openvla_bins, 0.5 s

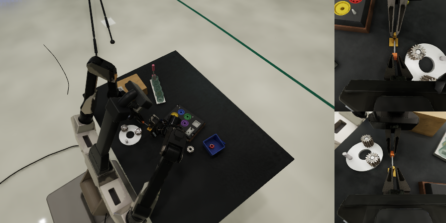R -105 88 1121, -70 -17 70, 59 -69 42, 10. L -157 62 1151, 62 73 29, -58 67 -45, 11. Camera 1038, -1 -55 -84

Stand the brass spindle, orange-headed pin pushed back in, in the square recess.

128 128 128 128 128 128 0 136 132 125 128 128 128 0
